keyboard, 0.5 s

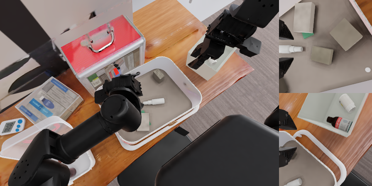R 229 594 363, -14 97 20, -32 14 -94, 40. L 2 689 215, 32 94 7, -11 -3 99, 40. Camera 821, 0 94 34, 100 0 0

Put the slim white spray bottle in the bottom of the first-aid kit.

R> d1 r1 w1 L> d3 f16 w2 l1
